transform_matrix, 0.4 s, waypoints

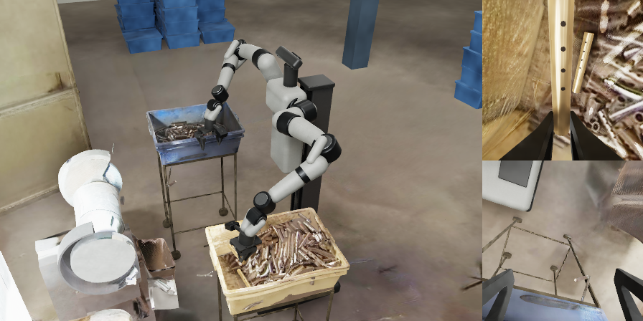R 306 -147 895, 6 15 -99, 94 33 11, 89. L 370 478 790, 13 -1 -99, -95 -28 -13, 14. Camera 741 1503 1972, -28 -78 -56, -94 34 0
right matrix: -0.345 0.937 0.060 0.306 0.931 0.334 0.150 -0.147 0.120 0.107 -0.987 0.895; gripper: 0.089
left matrix: 0.274 -0.952 0.134 0.370 -0.960 -0.278 -0.012 0.478 0.049 -0.125 -0.991 0.790; gripper: 0.014

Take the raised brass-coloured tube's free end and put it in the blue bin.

right matrix: -0.642 0.761 0.097 0.316 0.747 0.592 0.302 -0.123 0.172 0.266 -0.948 0.922; gripper: 0.080
left matrix: -0.047 -0.949 0.311 0.355 -0.986 -0.006 -0.167 0.436 0.160 -0.314 -0.936 0.897; gripper: 0.000
